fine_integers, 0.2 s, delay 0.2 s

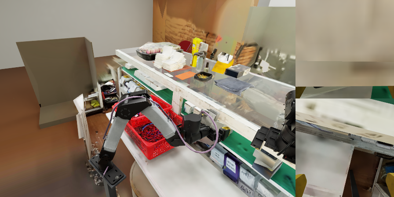R 278 -253 189, 47 2 -88, 2 -100 -1, 94. L 437 -13 96, 96 -26 4, -26 -96 0, 94. Camera -244 -212 579, 62 61 -49, 70 -72 0
27771,-25292,18946,-30345,-194,-7613,9440,43660,-1306,9595,20363,-2736,21151,9440

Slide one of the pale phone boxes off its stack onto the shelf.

27772,-25291,18948,-30344,-193,-7615,9440,44201,-1095,9135,20559,-2947,20948,8467
